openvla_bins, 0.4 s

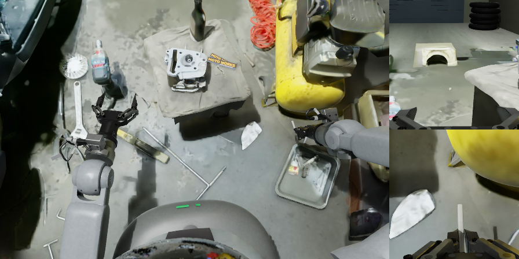R 376 0 1099, -13 -7 99, 98 -17 11, 7. L -237 -115 947, 9 -82 56, 100 8 -5, 97. Camera 1252, 0 -31 -95

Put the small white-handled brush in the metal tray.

160 156 149 128 130 138 0 128 128 128 128 128 128 255
